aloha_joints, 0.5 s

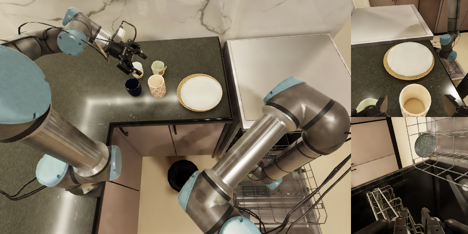R joints 52 -15 121 -80 104 120, 475 -476 568, 67 -62 -41, 0 55 -83, 25. L joints -73 -93 -117 -76 48 -67, 502 205 1045, 11 -69 -72, -99 -16 0, 87. Camera 33 -155 1662, 40 21 -89, 33 -94 -7
[-1.280, -1.624, -2.035, -1.333, 0.838, -1.161, 1.00, 0.911, -0.268, 2.105, -1.402, 1.810, 2.099, 0.29]

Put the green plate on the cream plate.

[-1.280, -1.624, -2.035, -1.333, 0.838, -1.161, 1.00, 1.154, 0.080, 1.899, -1.344, 2.110, 2.321, 0.28]
